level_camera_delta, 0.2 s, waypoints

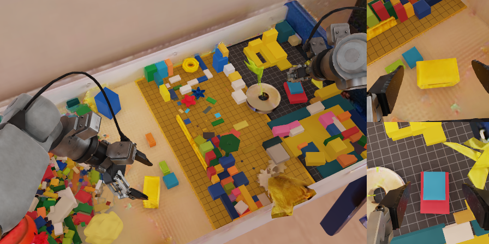R 309 881 726, -9 86 50, 99 1 17, 64. L -79 871 420, 64 77 -4, -7 0 -100, 77. Camera 952, 0 83 55, 100 0 0

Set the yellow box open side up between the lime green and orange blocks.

R502512500500500499499 L501500501500500500499
